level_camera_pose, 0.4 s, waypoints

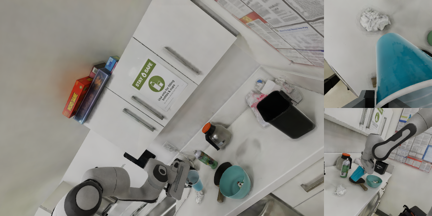R -391 477 819, 12 99 0, 77 -10 63, 5. Camera 659, -14 10 99, 58 82 0
R402619455512599500577490563005

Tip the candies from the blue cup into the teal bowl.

R397623459533592478575489565005
